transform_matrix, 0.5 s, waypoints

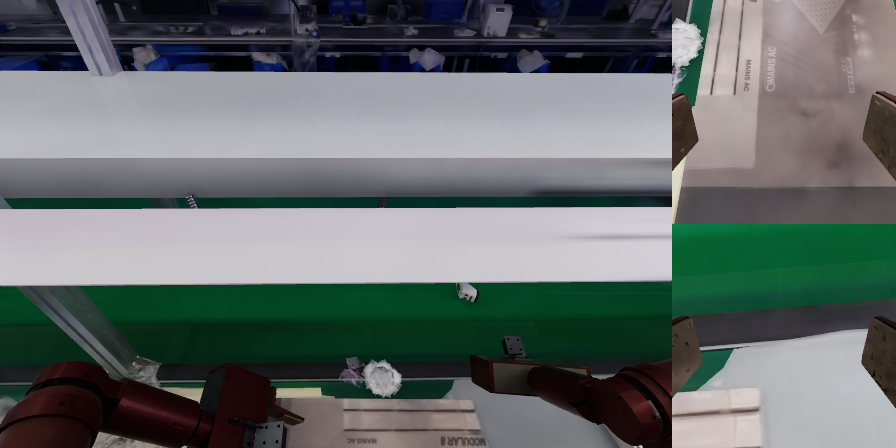R 530 -305 100, 54 -5 -84, -9 -100 1, 74. L 385 56 160, -1 -64 -77, -100 0 1, 74. Base. Head 0 42. Camera 270 -1 686, 74 -2 -67, -1 -100 1
right matrix: 0.839 -0.088 0.537 0.530 -0.069 -0.996 -0.054 -0.305 0.539 0.008 -0.842 0.100; gripper: 0.074
left matrix: 0.003 -1.000 -0.007 0.385 -0.769 0.003 -0.640 0.056 0.640 0.007 -0.769 0.160; gripper: 0.074
base: 0.000 0.000 0.000
head: 0.000 0.731

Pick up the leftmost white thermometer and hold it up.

right matrix: 0.840 -0.084 0.537 0.530 -0.065 -0.996 -0.054 -0.305 0.539 0.010 -0.842 0.100
left matrix: 0.006 -1.000 -0.007 0.385 -0.769 0.000 -0.640 0.058 0.640 0.009 -0.769 0.160
base: 0.023 0.011 0.000
